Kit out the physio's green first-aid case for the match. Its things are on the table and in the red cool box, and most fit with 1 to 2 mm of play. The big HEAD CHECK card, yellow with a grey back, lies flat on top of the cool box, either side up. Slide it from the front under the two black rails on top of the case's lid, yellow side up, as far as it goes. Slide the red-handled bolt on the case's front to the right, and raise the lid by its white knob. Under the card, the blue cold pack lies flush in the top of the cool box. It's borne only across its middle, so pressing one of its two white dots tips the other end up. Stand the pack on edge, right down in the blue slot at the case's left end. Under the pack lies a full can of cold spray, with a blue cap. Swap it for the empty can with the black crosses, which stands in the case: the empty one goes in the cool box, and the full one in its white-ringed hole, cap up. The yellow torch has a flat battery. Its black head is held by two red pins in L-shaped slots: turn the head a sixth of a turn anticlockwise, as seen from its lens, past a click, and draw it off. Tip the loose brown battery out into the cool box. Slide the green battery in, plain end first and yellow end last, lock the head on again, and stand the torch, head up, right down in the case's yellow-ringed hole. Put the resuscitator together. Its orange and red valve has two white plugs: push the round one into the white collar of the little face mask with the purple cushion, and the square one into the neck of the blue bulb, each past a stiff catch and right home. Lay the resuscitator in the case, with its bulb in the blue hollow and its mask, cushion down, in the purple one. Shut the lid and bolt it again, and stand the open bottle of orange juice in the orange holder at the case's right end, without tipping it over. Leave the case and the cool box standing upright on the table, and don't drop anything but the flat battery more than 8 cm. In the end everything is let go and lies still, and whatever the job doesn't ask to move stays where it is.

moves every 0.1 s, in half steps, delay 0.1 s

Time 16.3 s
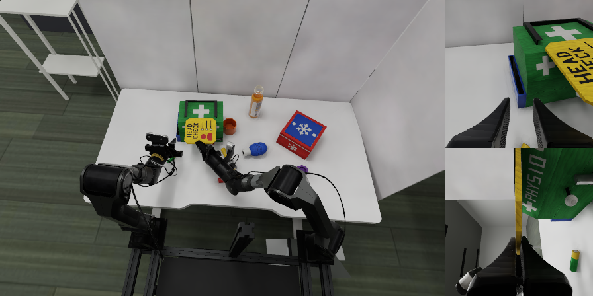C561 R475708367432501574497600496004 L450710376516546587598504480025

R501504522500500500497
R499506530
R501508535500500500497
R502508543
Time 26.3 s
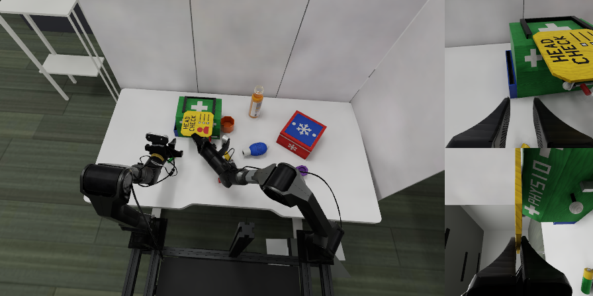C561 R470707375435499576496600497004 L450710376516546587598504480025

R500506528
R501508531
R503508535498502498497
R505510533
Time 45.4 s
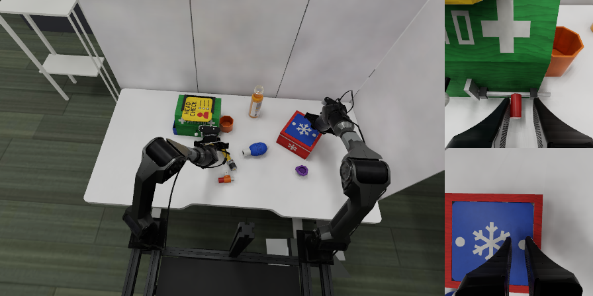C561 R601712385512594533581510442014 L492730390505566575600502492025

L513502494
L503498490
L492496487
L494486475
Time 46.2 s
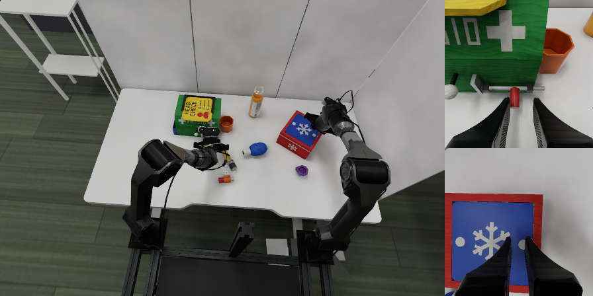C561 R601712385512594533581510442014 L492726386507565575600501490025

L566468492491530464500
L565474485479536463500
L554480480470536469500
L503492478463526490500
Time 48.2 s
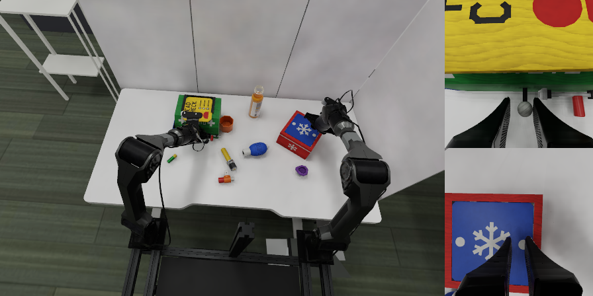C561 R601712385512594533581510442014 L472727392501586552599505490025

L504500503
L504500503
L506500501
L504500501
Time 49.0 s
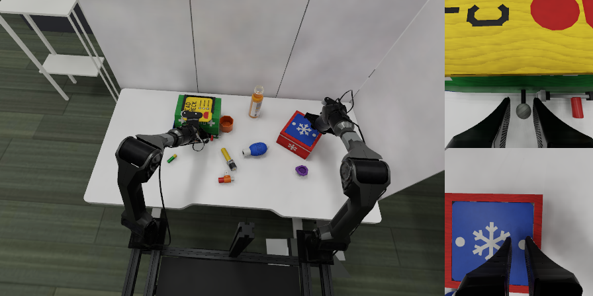C561 R601712385512594533581510442014 L473726393502585552599504490025

L500500500500500500495
L500500500500500500495
L500500500500500500492
L500500500500500500492
L500502500500500500492
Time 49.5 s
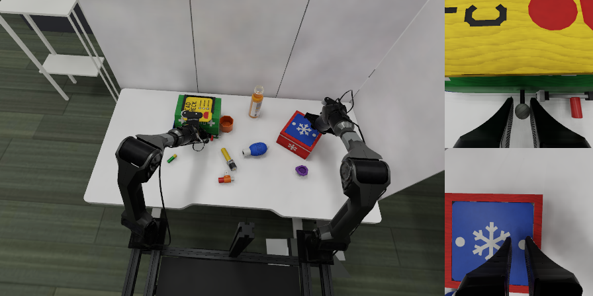C561 R601712385512594533581510442014 L473726393503585552599503490017

L496500499500500502493
L496500499500500502495
L498502500500500502495
L503502496500500500506
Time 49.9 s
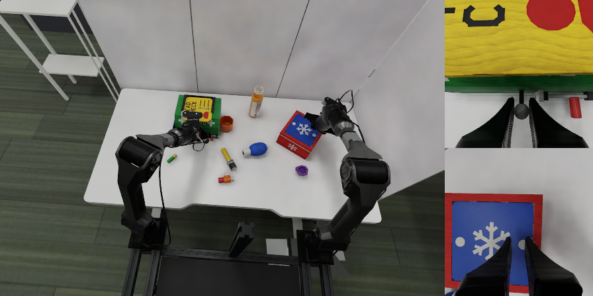C561 R601712385512594533581510442014 L473726393503585552599503490016

L507502491
L510504487500496500500
L509504483498494500500
L514504476498490500500
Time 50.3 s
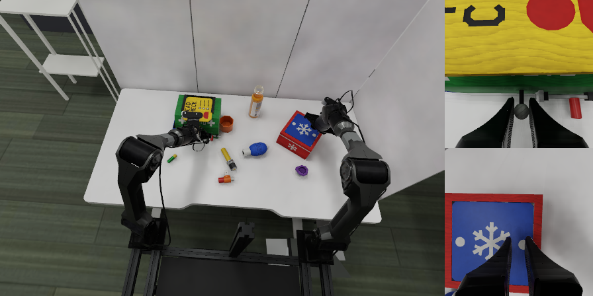C561 R601712385512594533581510442014 L473726393502585553599504490016

L517504470498490500500
L521504465498488498500
L522506463496488497500
L520506463496490499500
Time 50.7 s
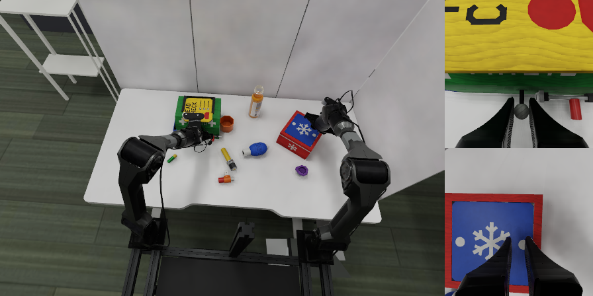C561 R601712385512594533581510442014 L474726391499584554600504496016

L520506463496492499500
L517506466
L515504470
L512506474
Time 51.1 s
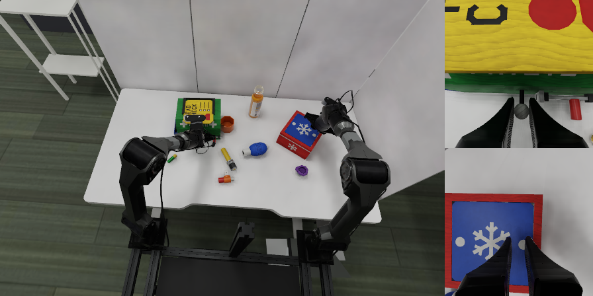C561 R601712385512594533581510442014 L476726389496584554600504501016

L512506475
L512506475
L512506475
L509504479
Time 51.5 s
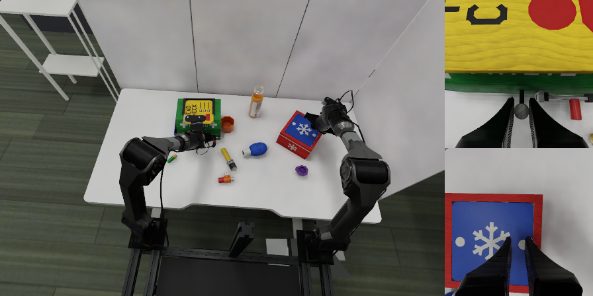C561 R601712385512594533581510442014 L476726388496584553600504502016

L509504481
L506504485
L506504489
L505504491
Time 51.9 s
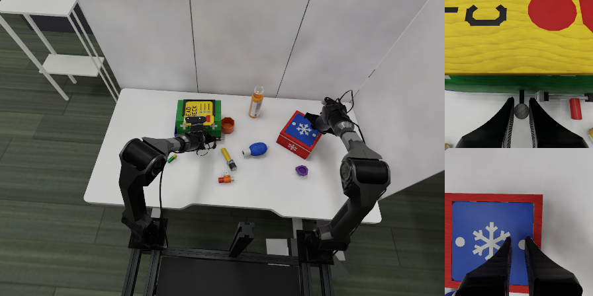C561 R601712385512594533581510442014 L476726387496585553600504502016

L503502494
L503502496
L503502496
hold
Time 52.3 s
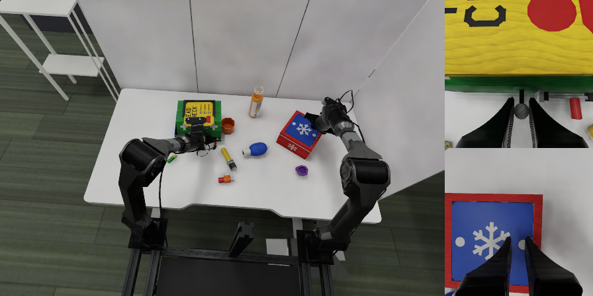C561 R601712385512594533581510442014 L476726386496585553600504501016

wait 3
L500484502502502498500
L499466504504504499500
L500436514508504499500
L498414524512502500500
L496400540516500500500
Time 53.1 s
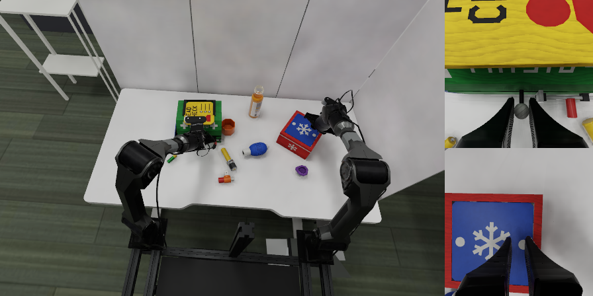C561 R601712385512594533581510442014 L477722385497585553600504500016

L496392554520498499500
L494390568520498499500
L492390578522498499500
L492390592525498498500
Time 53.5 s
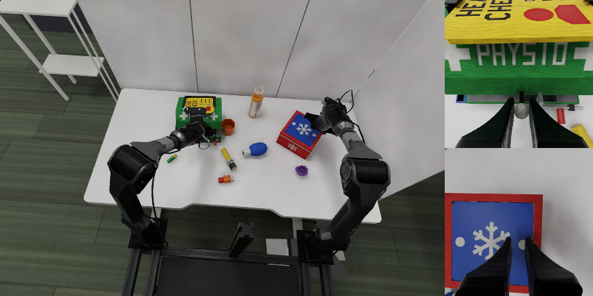C561 R601712385512594533581510442014 L477710389496582557600505500016

L492394604527498496500
L493404614527500496500
L493418616525500498500
L491438614521498497500
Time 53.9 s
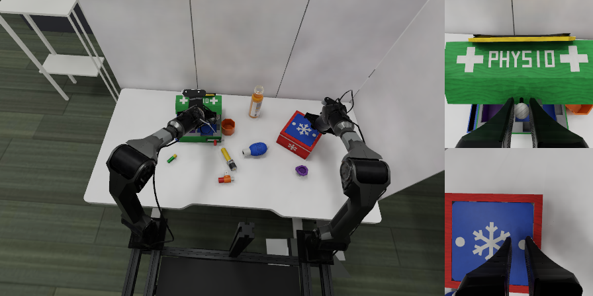C561 R601712385512594533581510442014 L477695402497575566600505500016

L491452614518498499500
L490466606518498499500
L489476598516498498500
L490484579512498498500
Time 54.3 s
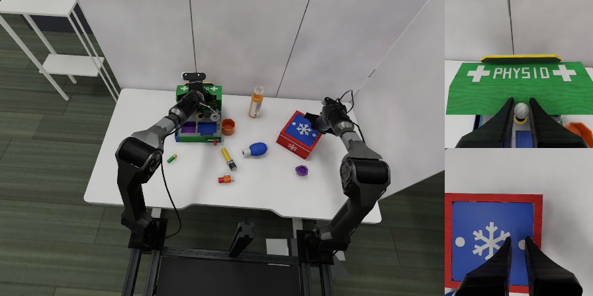C561 R601712385512594533581510442014 L476688417497569572600504500016

L490490567510498500500
L490494553508498499500
L491496545508498499500
L491496535506498499500
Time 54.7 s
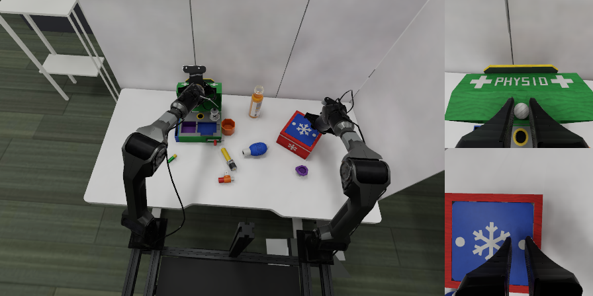C561 R601712385512594533581510442014 L476687425497567574600504500016

L490496527506498499500
L491496521
L491496519
L491496519
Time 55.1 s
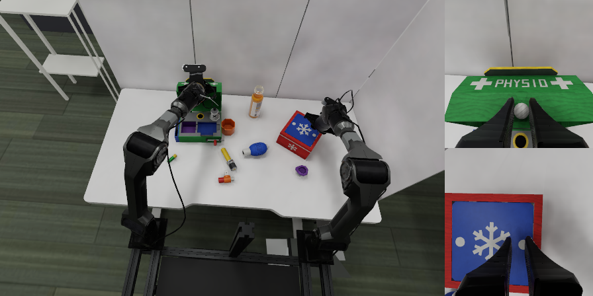C561 R601712385512594533581510442014 L476687426497566575600504500016

L491498519
L491498517
L492498511
L493498505
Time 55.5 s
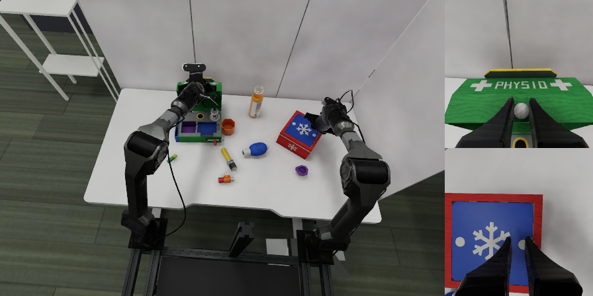C561 R601712385512594533581510442014 L476687428498565576600504500016

L493498503
L493498503
L494498501
L494498501
L494498501
L494498501
L494498501
L496498501
hold
R500500500500500500486 L498498500500498500514
R500500500500500500486 L498498500500498500514
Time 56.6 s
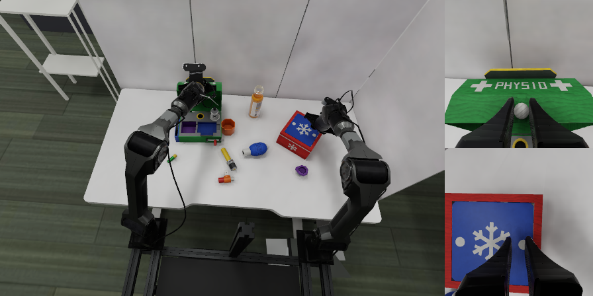C561 R601712385512594533581510442009 L476687429498565576600503500018

L498498500500500502509
L498494500
L498494500
L500494498
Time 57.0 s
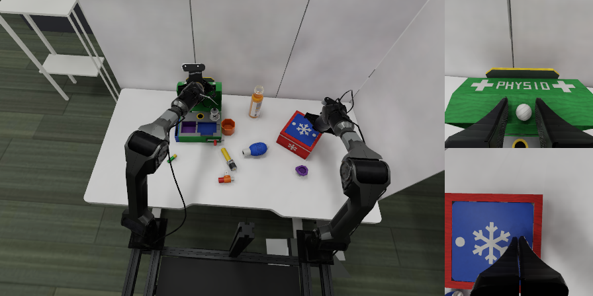C561 R601712385512594533581510442000 L476688429497565576600503502029

L500496498
R500508500 L502488488
R500518500 L506480477
R500524502 L518472460497504493500
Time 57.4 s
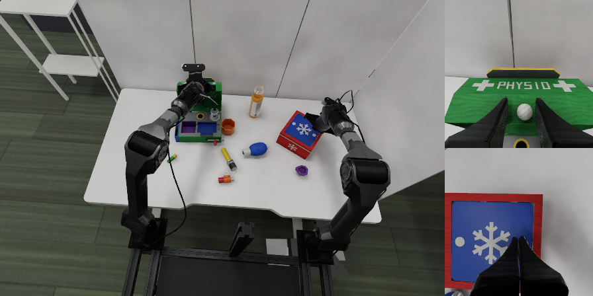C561 R601713385512594533581510442000 L475687428496565576600504502029

R502528502 L534466447494508489500
R502528502 L576480441488516474500
R502528502 L614494440482526461500
R500524502 L638508442477530454500
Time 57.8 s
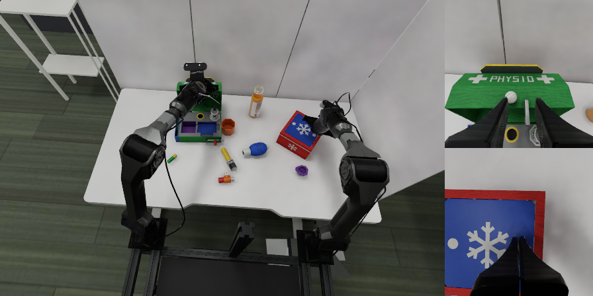C561 R601717385512594532581509442000 L482682422505567574600496497029

R500520502 L648510443477534450500
R500516502 L651508448479534448500
R502514502 L649514452481532449500
R502514500 L647524451479532448500
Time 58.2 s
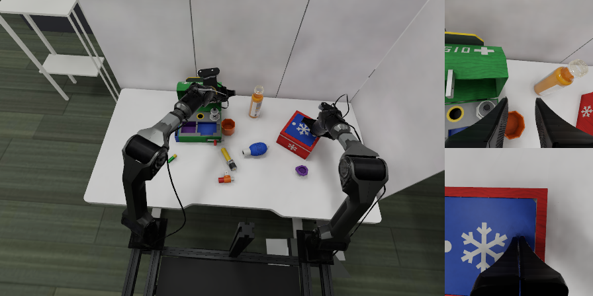C561 R601720385512594533581510442000 L504685413535572560594469482029

R500516500 L645526453479530448500
R500518498 L645530453479530448500
R500518498 L642532455481528449500
R500516498 L638536456481528451500
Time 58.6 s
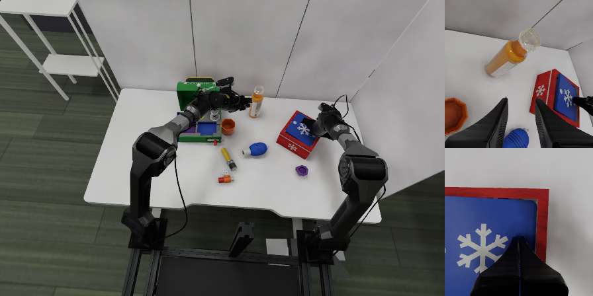C561 R601721385513593534581510442000 L524691406560567544580446474029

R500514498 L636538456481526451500
R500512498 L632542455481526453500
R498510498 L631546451481528453500
R498510498 L623546452482528457500
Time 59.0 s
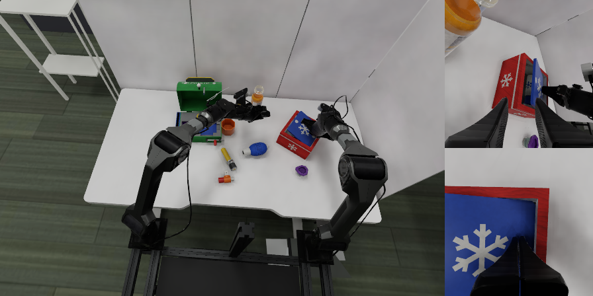C561 R601722385513593534581510442000 L549701399583550526555422471029

R500510498 L614542456484524461500
R500508500 L589528471490516474500
R500506500 L569516484494508485500
R500506500 L540502492497504493500
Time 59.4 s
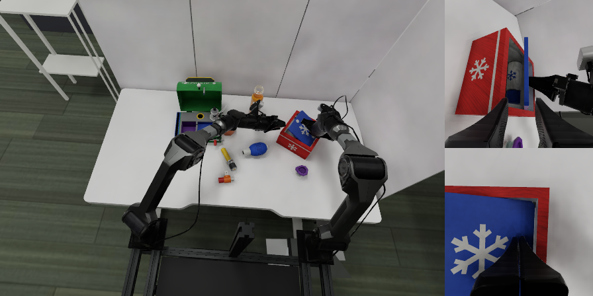C561 R601722385513593533581510442000 L566710394593536513538411473029

R500506498 L521494495
R500504500 L507496495
R500504500 L505500495
R500504500 L505502495
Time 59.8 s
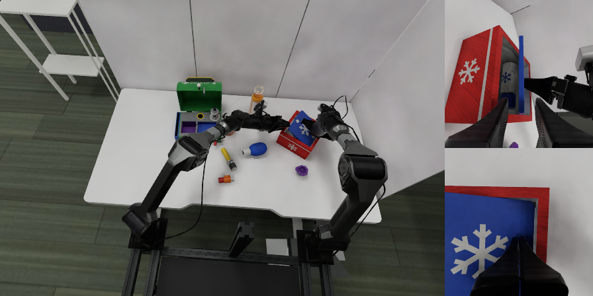C561 R601722385513593533581510442000 L570710394593534512536411473029

R500504500 L503502494
R500504498 L503500494
L503500494
L503500494
L503500496
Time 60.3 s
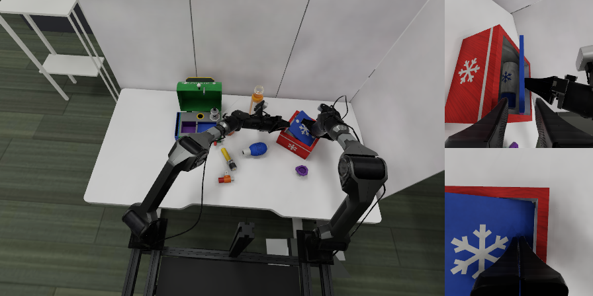C561 R601722385513593533581510442000 L570710393593534512536411473029

hold
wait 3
L508502501
L514504502
L526506502
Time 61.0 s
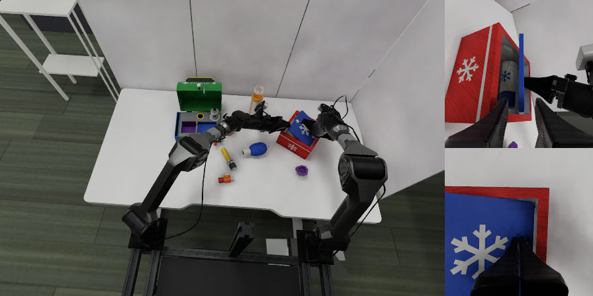C561 R601722385513593533581510442000 L571710393594533511535410474029

L534508503
L534510503
L529510506
L523508510
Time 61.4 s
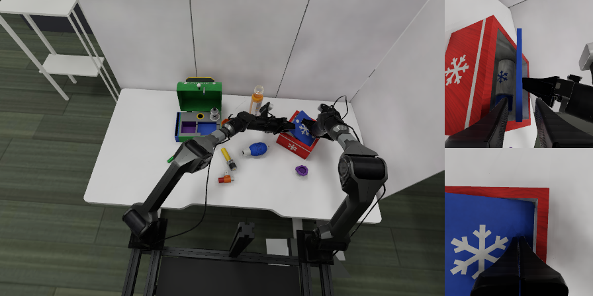C561 R601722385513593533581510442000 L576712392594533509534410474029

L517506511
L508502511
L502500510
L500498510
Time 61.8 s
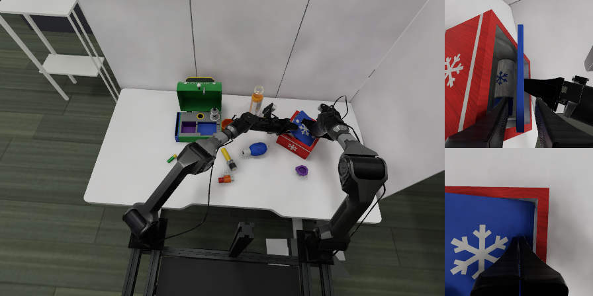C561 R601722385513593533581510442000 L579713392594533509534410474029

L499498510
L499498510
L499498510
L499498508
L499498506
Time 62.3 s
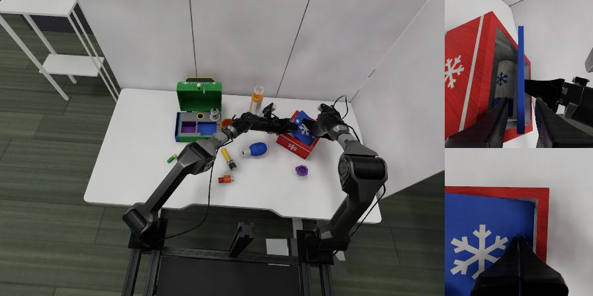C561 R601722385513593533581510442000 L579713393594534510535410474029

hold
hold
hold
hold
L500500500500502498470
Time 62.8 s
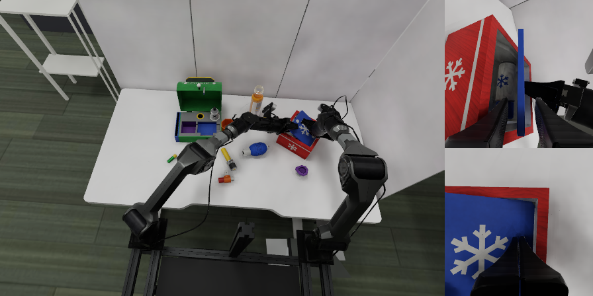C561 R601722385513593533581510442000 L579713393594534510535410474029

L500500500500502498470
L500500500500500500485
L500498500498500500494
L500500500498500500494
